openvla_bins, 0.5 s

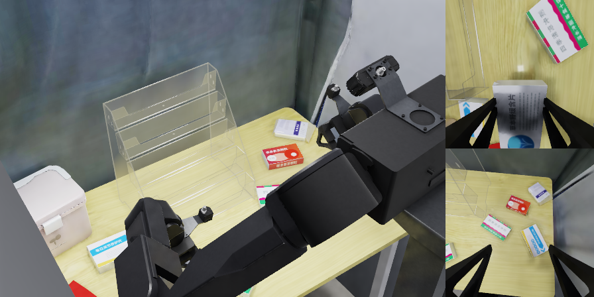R 287 -37 1635, -36 31 88, 78 -42 47, 99. L -97 247 1497, 18 56 80, 52 64 -57, 68. Camera 1270, 0 -74 -67

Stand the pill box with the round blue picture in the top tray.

128 128 128 128 128 128 253 127 124 128 133 126 125 162
